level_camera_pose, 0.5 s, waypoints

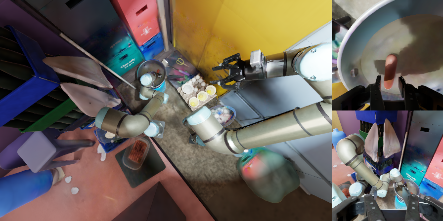R 159 526 207, -82 57 10, 12 1 99, 55. L -181 1096 466, 11 85 51, -98 0 21, 37. Camera 1439, -8 99 11, 100 8 0
R540632302418557510512501599055 L455774366511585551402500521037

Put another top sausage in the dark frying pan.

R540631302 L450759337516589542405503530036
